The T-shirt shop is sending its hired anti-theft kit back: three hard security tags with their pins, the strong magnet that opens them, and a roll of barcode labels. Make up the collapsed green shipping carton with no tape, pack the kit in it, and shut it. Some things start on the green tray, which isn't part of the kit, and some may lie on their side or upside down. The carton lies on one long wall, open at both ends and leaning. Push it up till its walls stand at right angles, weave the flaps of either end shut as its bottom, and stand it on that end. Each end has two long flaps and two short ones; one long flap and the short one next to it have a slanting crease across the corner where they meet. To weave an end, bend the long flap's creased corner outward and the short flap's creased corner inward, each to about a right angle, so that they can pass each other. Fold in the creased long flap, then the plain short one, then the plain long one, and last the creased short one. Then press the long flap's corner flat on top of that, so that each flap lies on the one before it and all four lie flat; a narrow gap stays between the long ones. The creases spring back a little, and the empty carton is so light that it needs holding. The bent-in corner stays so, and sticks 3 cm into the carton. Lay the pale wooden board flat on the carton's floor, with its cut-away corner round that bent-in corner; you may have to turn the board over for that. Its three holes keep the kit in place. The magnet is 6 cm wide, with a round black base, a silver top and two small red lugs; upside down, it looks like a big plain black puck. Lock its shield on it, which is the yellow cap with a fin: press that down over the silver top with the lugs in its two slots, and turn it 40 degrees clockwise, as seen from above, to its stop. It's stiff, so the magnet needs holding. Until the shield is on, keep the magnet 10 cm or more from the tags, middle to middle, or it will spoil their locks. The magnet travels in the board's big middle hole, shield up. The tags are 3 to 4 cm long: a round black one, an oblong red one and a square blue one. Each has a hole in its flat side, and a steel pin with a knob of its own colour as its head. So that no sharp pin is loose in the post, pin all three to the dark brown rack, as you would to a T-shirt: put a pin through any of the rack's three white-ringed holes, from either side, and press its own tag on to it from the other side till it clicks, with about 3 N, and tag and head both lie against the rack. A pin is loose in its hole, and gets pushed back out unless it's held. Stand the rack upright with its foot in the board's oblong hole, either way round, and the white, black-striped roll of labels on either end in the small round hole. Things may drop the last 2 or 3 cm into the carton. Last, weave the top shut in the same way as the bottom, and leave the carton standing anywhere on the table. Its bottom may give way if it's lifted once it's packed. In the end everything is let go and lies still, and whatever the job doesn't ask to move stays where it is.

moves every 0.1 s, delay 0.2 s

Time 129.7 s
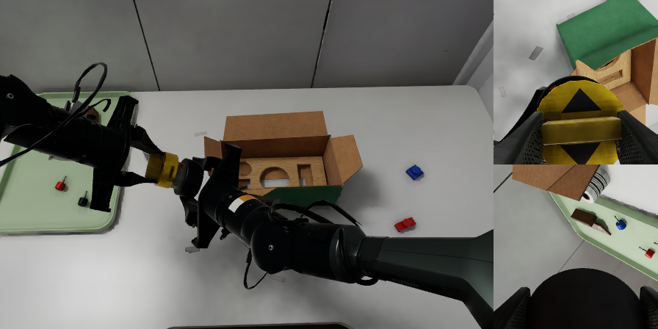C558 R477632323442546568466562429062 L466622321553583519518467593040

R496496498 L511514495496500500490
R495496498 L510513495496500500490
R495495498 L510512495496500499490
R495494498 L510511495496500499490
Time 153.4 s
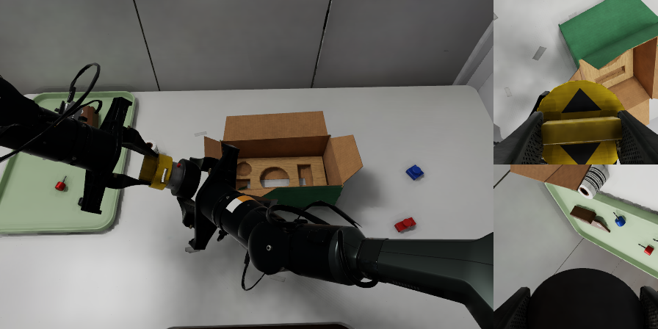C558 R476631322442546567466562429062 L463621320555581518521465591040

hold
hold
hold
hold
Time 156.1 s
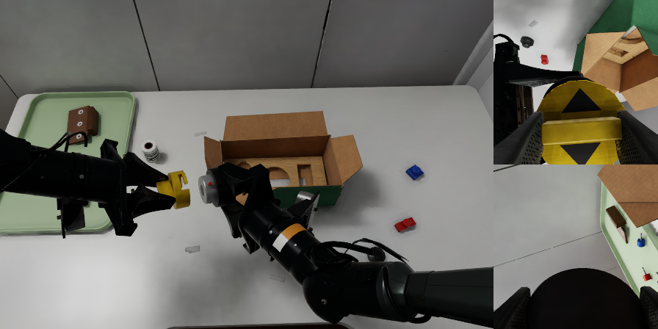C558 R491626319438521576494595469062 L473619309575564516463520590040

R505491499507498499490 L514505497491497493490
R505491499506499500490 L512504497492497494490
R503491499505499500490 L509504497494498496490
R502492499504499501490 L506503497496499497490
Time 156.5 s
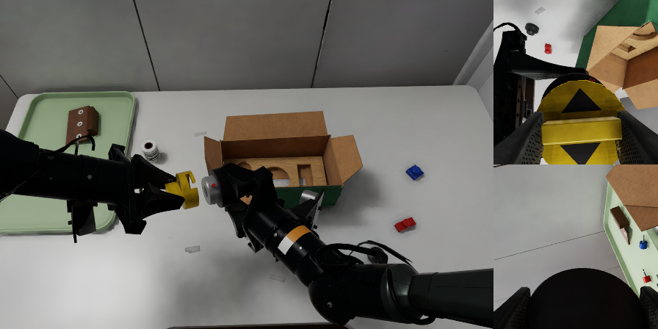C558 R492625318438519576497596474062 L476619309578561516461527588040

R501493499503499501490 L505503497496500498490
R501493500503500501490 L505503497496500498490
R502493500 L505503497496500498490
R501494500 L504502497497500498490
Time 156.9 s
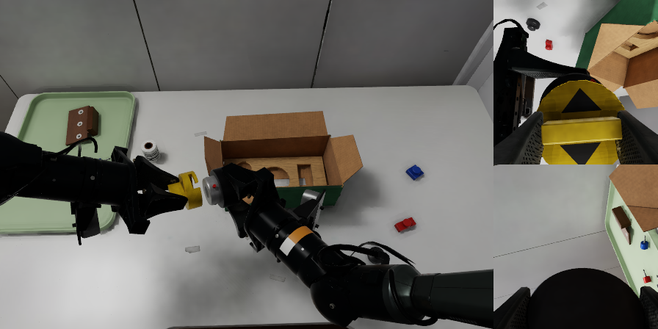C558 R493625318437518576497597475062 L477619309578560516461529587040

R501496500 L502502498
hold
hold
hold
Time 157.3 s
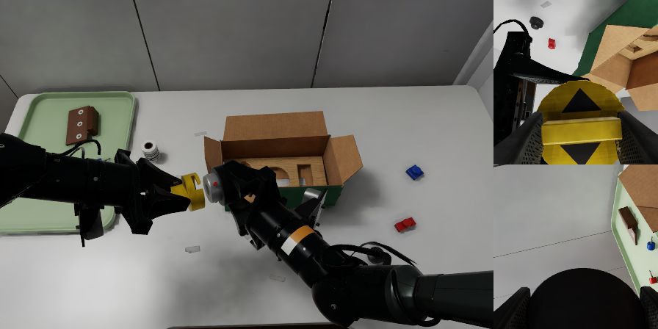C558 R493623318437515576496597477062 L478620309579559515461532586040

hold
L503499497497500499490
L505498496494500498490
L504498496494500498490
L503498498496500498490
L502497500
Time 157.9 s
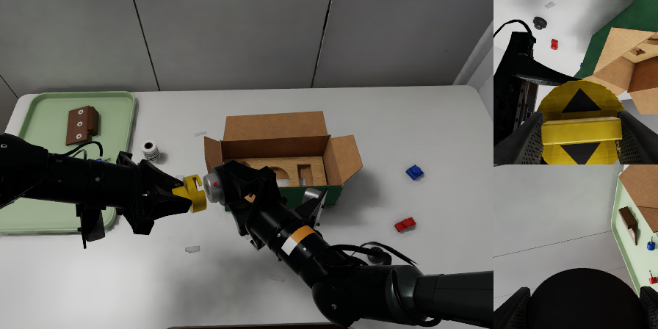C558 R493623318437515576496597477062 L478620307580559512461536585040

L501496501
L501497501
L501497501
L500497501
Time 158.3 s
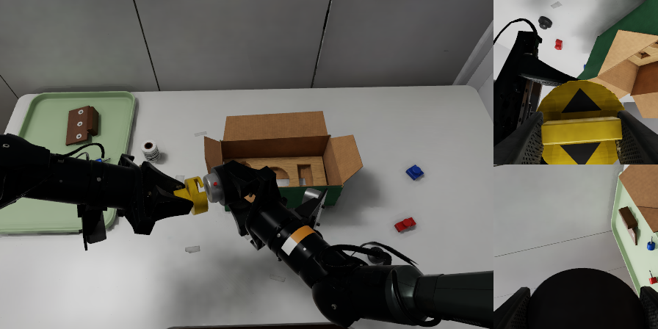C558 R493623318437515576496597477062 L479620307581558511461538584040

L500497501
L500498501
hold
hold
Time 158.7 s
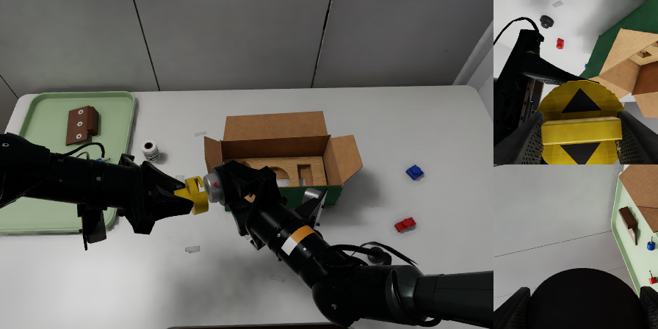C558 R493623318437515576496597477062 L479620307581558511461538584040

hold
L502500502
L504500503501499500490
L505500503
L506501504
L506502505
L507503505
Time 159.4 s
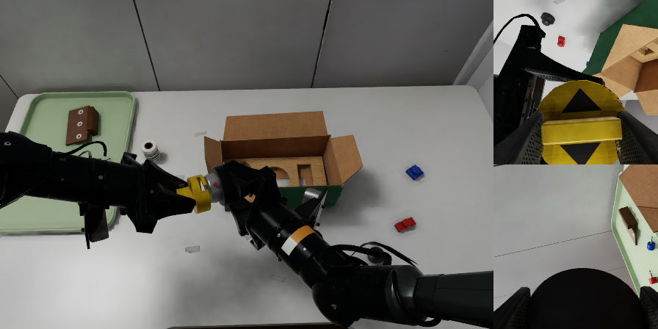C558 R493623318437515576496597477062 L480619307581557511462538584040

L508503506
L510503506
R498499499 L508503504
R496498498 L509502504
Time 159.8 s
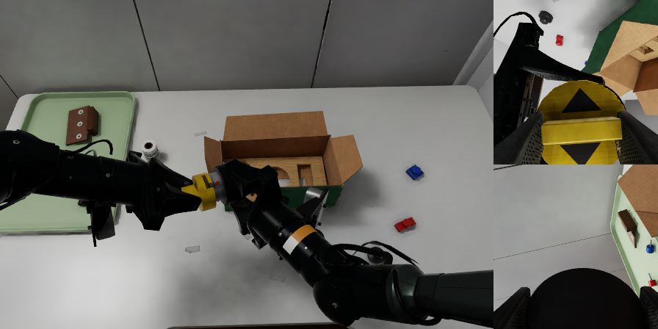C558 R494624319439516577496597477062 L482620309581558512461537584040

R495498497 L510502504
R495497497 L511502504
R493497496501497500490 L511502503
R492496495501497500490 L511501502
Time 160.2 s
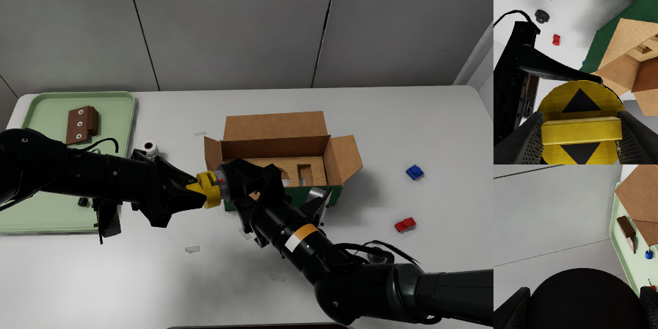C558 R496624320440517578496597476062 L484620310580558512460537584040

R491495494501496501490 L510500502
R490495494501496501490 L509500501
R489495493502496501490 L508500500
R489495493502495501490 L507499500
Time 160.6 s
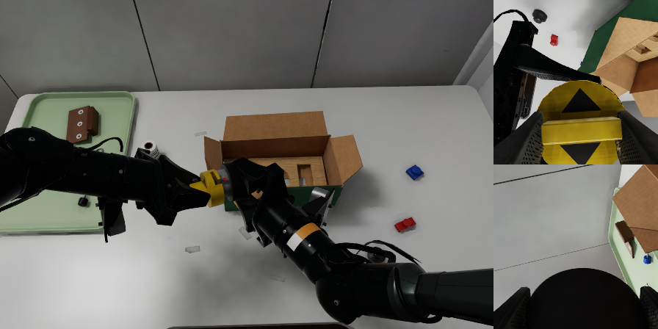C558 R497625321441517579496597476062 L485621311580559513460537584040

R488494493502495501490 L507499500
R488494493501495501490 L507499500
R488494493501495501490 L507499500
R488495493501495501490 L507499500
R488495493502495501490 L507499499
R488494493501495501490 L507499499
R488494493501495501490 L507499500
R488495493501495501490 L507499500
R488494492501495501490 L507499499
R488494492501495501490 L508499500
R488494493502495501490 L510500501
R488495493502495501490 L512500501
R488494492501495501490 L513500502
R486493491502495501490 L511499501
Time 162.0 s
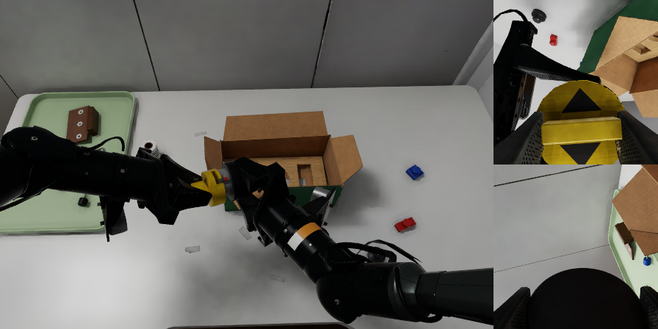C558 R497625321442518579496597475062 L485621311580559513459537584040

R485493491502495501490 L510499500
R484492490502494502490 L509498499
R484492490502494502490 L509498499
R484492490502494502490 L509498499
